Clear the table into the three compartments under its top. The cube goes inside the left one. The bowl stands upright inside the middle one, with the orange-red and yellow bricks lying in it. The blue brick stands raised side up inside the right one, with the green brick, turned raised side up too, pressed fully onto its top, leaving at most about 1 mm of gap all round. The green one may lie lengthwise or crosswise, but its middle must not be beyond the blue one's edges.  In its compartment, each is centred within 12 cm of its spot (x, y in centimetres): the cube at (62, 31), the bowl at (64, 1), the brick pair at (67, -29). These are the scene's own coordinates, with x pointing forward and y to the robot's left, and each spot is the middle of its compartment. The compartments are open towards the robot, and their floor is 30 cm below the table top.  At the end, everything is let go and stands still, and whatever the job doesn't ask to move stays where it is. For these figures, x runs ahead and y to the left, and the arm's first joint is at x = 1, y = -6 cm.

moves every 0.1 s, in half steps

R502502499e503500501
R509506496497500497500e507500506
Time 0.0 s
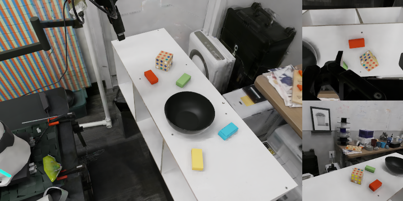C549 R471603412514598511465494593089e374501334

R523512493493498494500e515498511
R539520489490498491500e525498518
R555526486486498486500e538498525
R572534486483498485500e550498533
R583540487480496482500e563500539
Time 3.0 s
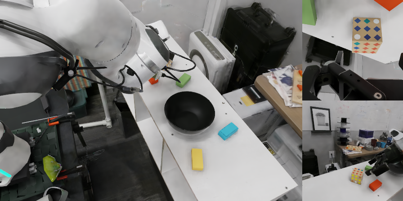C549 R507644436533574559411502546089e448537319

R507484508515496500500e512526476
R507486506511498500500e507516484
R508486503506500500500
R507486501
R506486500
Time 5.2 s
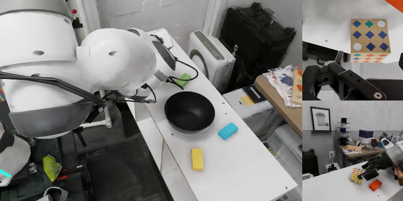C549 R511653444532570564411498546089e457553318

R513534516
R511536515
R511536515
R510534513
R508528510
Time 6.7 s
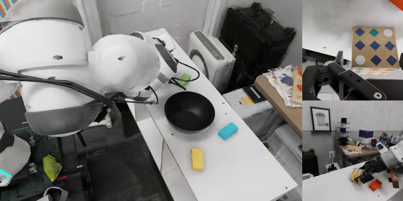C549 R513659447532571563411500545089e459558322

hold
hold
hold
R499498498502500499460
R499498498502500499460
R499498498502500499460
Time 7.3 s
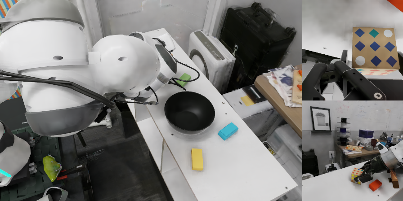C549 R513659447532571563411500545072e459558322

R499496498502500499460
R500496500502500499460
R498496501500500500460
R498496501500500500460
R498496501500500500460
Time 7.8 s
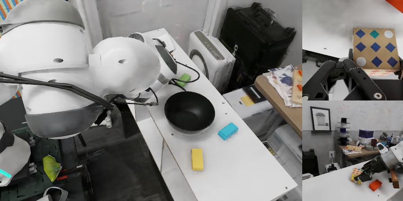C549 R513659446532571563411500545058e459559321

R498496501
hold
hold
hold
R486468497
R474438494498504501490
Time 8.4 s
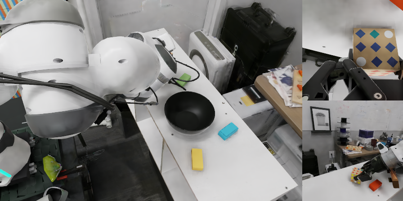C549 R512657447531570564410499544058e459558321

R446432490493512503490
R426440478487522505490
R411456472481530508490
R401476465479534506490
R398488462479536506490
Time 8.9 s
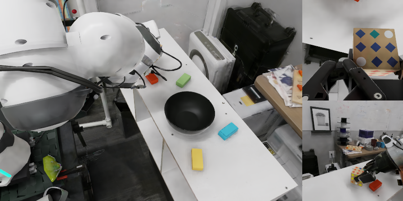C549 R499648448534573559416497554058e454547318

R401496458481538506490
R430498462484530504490
R435498462488530503490
R435500462490532502490
R424500462490536502490
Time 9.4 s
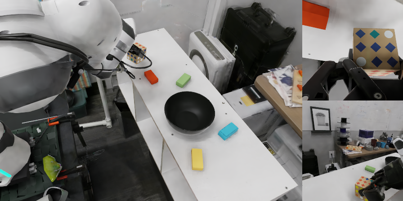C549 R482649445539578548425496566058e449538319

R441498468492528501490
R438500469493528499490
R437502467495532498490
R426506468496536500490
R445502471497528497490
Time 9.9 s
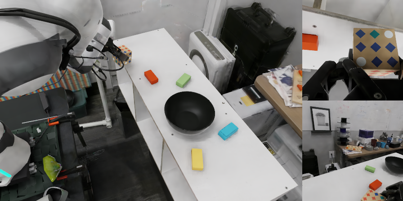C549 R467650442544580541436496577058e446533321

R447518476497528497490
R451534481497530497490
R443548489497534499490
R453566502497530499490
R468580511497526499490
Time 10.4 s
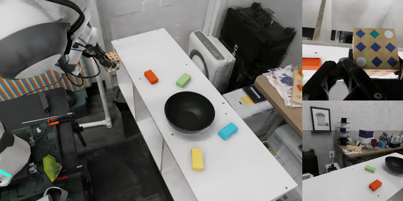C549 R456657439549581532448497586058e447533328

R483594518498524501490
R498574520501518502490
R506578526502516504490
R511584528502514504490
R514596529501516502490
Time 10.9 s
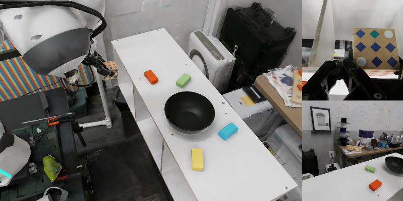C549 R454671441551582527456498590058e452541338

R511580526501512502490
R505586528501512502490
R506590530501514502490
R508600529499516503490
R506582526499514503490
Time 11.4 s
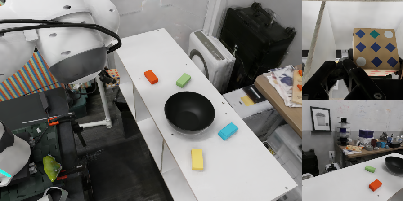C549 R454685444551583523461498592058e458554345

R505586528498512501490
R507590527500514500490
R511602528500514500490
R509584522500512500490
R516588528499512498490
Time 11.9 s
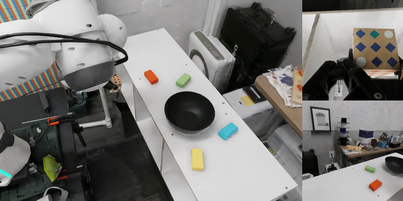C549 R454699447551584520467497594058e460566352

R524588531500512494490
R532596537501514491490
R525580531500512494490
R531578535501512491490
R544576538501510487490
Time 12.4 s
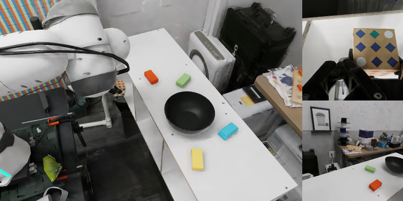C549 R459711452554582518471498596058e460578359

R556578542502510484490
R546566533501510487490
R547566537500510485490
R553566539501510482490e467552572
R558566541501508480490e461550579
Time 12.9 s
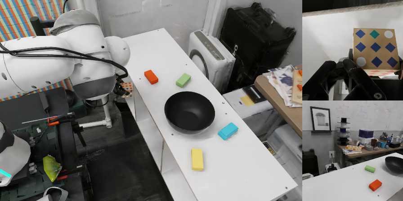C549 R468721458560578516476499597058e457587365

R550556538501508482490
R541552537502506484490
R534548531502504488490
R531548524502504488490e463528556
R527546517501504491490e463522556
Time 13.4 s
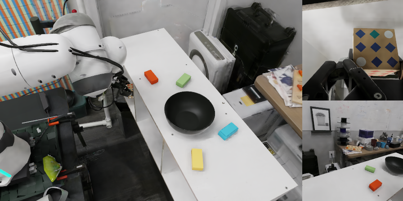C549 R475728463567573515478500598058e453593374

R522538517501502493490
R516530517501504493490
R510524513
R505526507e470504543
R503530503e470502543
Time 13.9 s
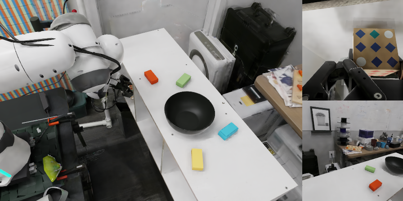C549 R478732465569571515479500598058e449595378

R503530501
R504522505
R502514506
R501512502e481496527
R500512500e482496525
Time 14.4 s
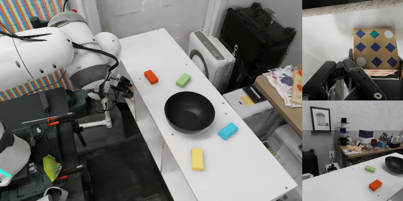C549 R478734465569571515479500598058e447596382

R502510499
R501504502
hold
R499504498
R498504496
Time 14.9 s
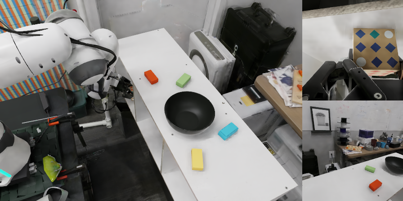C549 R478735466570570514480500598058e445595384

R498504494
R498504494
R498504494
R498504494
R498502494
R498502494
R498502494500500500531
R498502494500500500531
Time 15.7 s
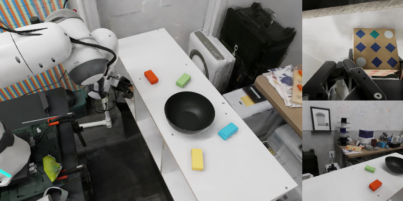C549 R478735466570570514480500598062e445595384

R498502494500500500531
R499500498500500500524
R497496503500500500515
R498494505500500500506
R498494505
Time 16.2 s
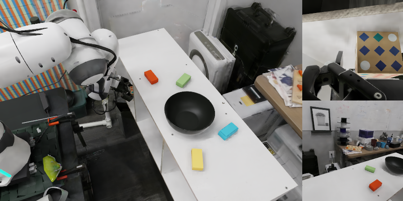C549 R478736465569571514480500598089e445595384

R498494505
R499496503
hold
R503498497
R503498497
R503498497
R479474491
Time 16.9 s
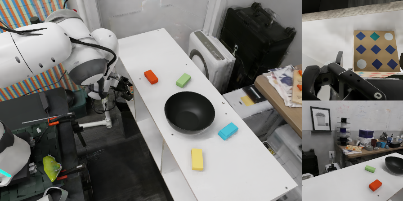C549 R478735465569571514480500598089e445594384

R453448487
R430422477498492512500
R419400466499486524500
R428392452500480537500
R438392439497476545500
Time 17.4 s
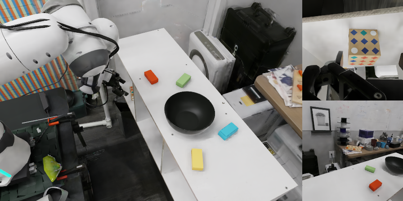C549 R465724464560578518474497597089e449583380

R450390430494474548500
R451388427492472549500
R457372427491474547500
R462358429490476545500
R483344431488482535500
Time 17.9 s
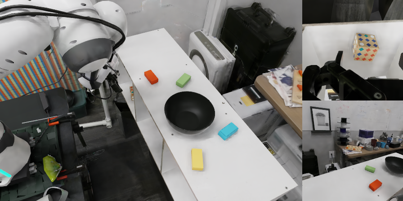C549 R457705452529593520463492592089e455561362

R501336433488486524500
R518332434489490515500
R527332435491494510500
R536334435490496506500
R541336436490496506500
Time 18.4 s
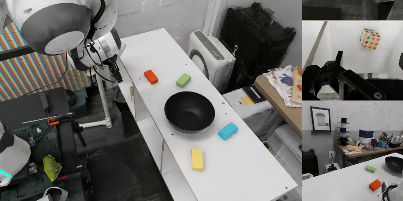C549 R460677442516598514461493592089e449538347

R554342437491494504500
R568348440491494504500
R584386446490492502500
R593418458490492502500
R596446471493492503500
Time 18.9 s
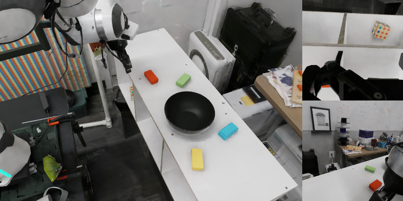C549 R472656431512599508458498591089e439524334

R578464490495494504500
R583466496497494508500
R582470499497494510500
R584472500498494512500
R581474502500494511500
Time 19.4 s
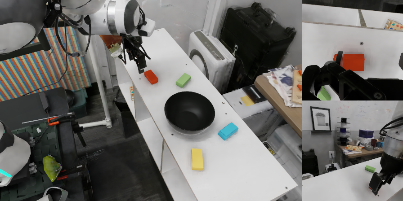C549 R485652425508600501454502589089e440525331

R566480508502496510500
R556482510504498509500
R548484511503498507500
R543484510503498507500
R541482509502498506500
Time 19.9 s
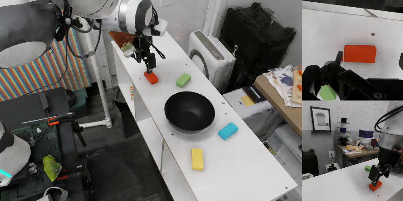C549 R491651423504600500452502588089e444529329

R539482510502500506500
R539484510
R539484510504500505500
R538484508504500505500
R532486511
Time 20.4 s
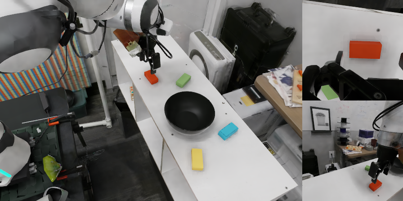C549 R495650422501600498451502587089e445530328

R529488512
R523488514
R521488513
R521488513
R521488513
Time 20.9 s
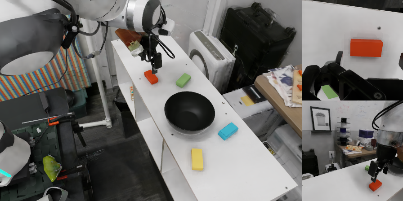C549 R496650423501600499451501587089e446531328

R518488512
R512494508
R504498505
R501500502
hold
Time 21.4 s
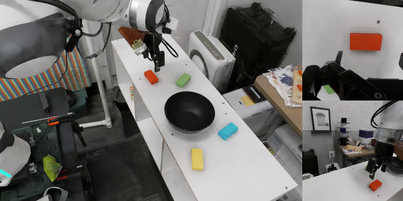C549 R498649424500600501452499588089e447533328

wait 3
R499524498
R499542498
R500556496
R502554499
R504552505
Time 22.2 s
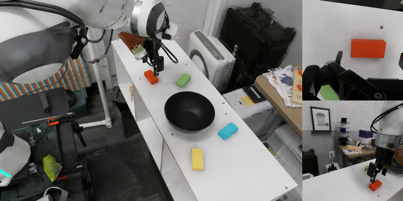C549 R497654422498600500451499587089e448535328

R507544508
R510538509501502493500
R510534509501502493500
R511530511501502493500
R511528511501504493500
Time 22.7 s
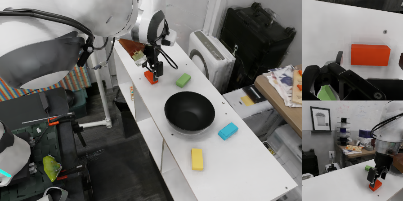C549 R496660422497600499450499587089e450538328

R511528511501504493500
R511528511501504493500
R511522511501504493500
R511516511501504493500
R513512510501504493500
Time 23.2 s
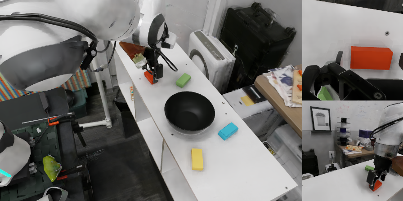C549 R496662422497600499450499587089e451539329

R513510510501504493500
R513510510501504493500
R510510509501504493500
R507508508502504495500
R504506505
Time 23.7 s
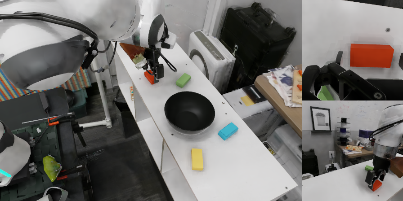C549 R497663423500600500451500587089e452540330

R503502503
hold
hold
hold
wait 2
R499500498500500500460
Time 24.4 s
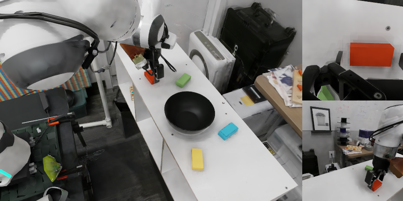C549 R498663424500600500452500588088e452540330

R499500498500500500460
R499500498500500500460
R499500498500500500460
R499500498500500500460
R497500499500500500460
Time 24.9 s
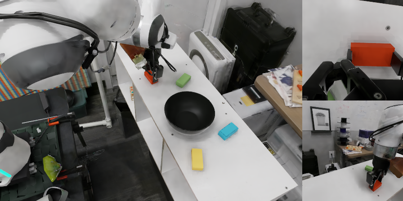C549 R498663424500600500452500588063e452540330

R497500499500500500460
R497500499500500500460
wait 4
R509468485
R518436471500504500490
R539404443500508500490
R553380413496512502490
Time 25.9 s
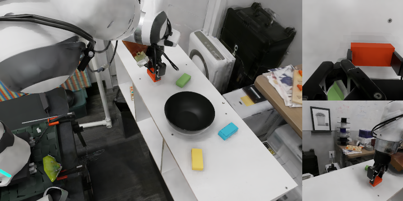C549 R502657421501600503455498589063e450538326

R553392398494510502490
R549414398494510502490
R541436405494508502490
R523458430495504504490
R522466433496504506490
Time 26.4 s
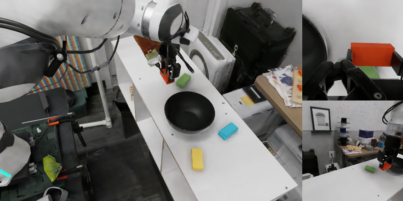C549 R513645405502600502463499593063e444532317

R527470428496506506490
R536468418498508505490
R532470431498506505490
R535470427498506505490e479482485
R535470427498506505490e482484488
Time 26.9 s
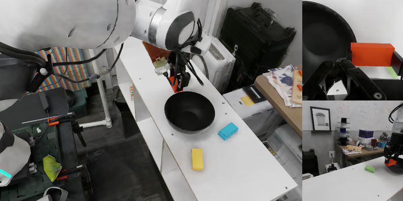C549 R520643393502600502470499595063e442532312

R541470421497508503490
R536474429495506504490
R536492429495506504490
R537510431498504505490
R540524428498506505490
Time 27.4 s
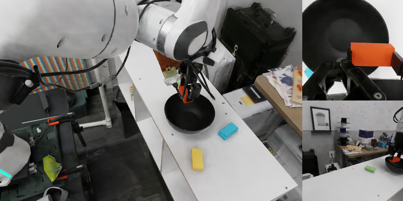C549 R528643380502600500477500597063e442532309

R531520444
R527538461
R523550478
R523558486
R522556491
